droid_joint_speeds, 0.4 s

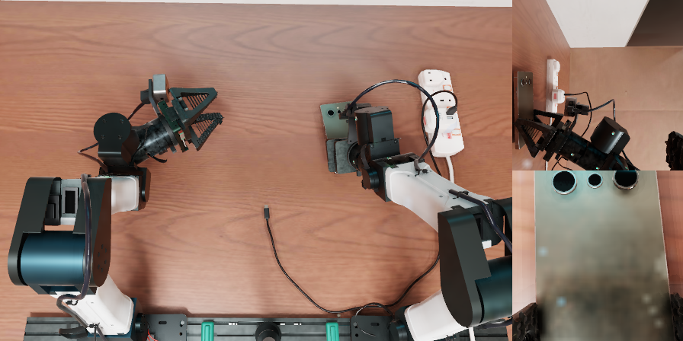R joints 13 99 46 -3 0 3, 380 -171 25, 53 10 -84, 16 -99 -2, 77. L joints -1 106 36 72 59 -91, 394 106 175, 51 -86 1, -2 0 100, 95. Camera 31 35 888, 32 -1 -95, 1 -100 1

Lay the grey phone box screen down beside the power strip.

[0.01, 0.00, 0.00, 0.00, 0.02, 0.02, 0.62, 0.00, 0.01, 0.00, 0.02, 0.00, 0.00, 0.00]
